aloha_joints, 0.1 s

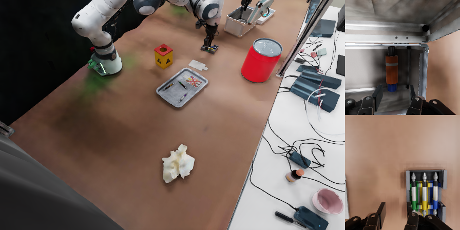R joints 9 50 44 -94 -44 126 -109, 473 -42 59, 0 -1 -100, 1 100 -1, 37. L joints -1 15 -14 -119 -13 133 7, 560 346 171, -5 -22 -97, -21 -95 23, 45. Camera 841 -1129 868, -29 48 -83, 86 52 0
[-0.024, 0.258, -0.247, -2.068, -0.232, 2.316, 0.125, 0.52, 0.153, 0.880, 0.772, -1.642, -0.762, 2.192, -1.909, 0.42]

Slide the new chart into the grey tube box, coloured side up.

[-0.024, 0.258, -0.247, -2.068, -0.232, 2.316, 0.125, 0.52, -0.015, 0.781, 0.804, -1.830, -0.756, 2.277, -1.958, 0.90]
